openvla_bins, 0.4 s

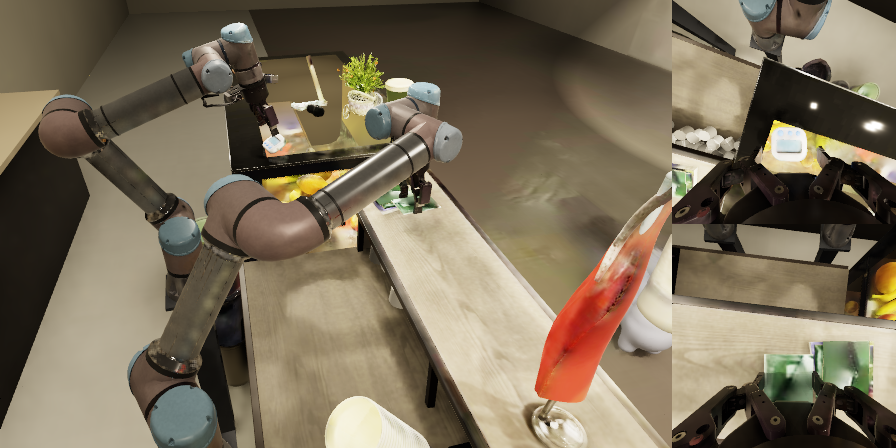R 201 -54 1232, -1 82 57, -34 -54 77, 75. L -210 -296 1430, 21 72 67, -53 -49 69, 87. Camera 1019, 1 -82 -58

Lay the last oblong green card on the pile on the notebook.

104 109 163 128 128 128 99 128 128 128 128 128 128 255
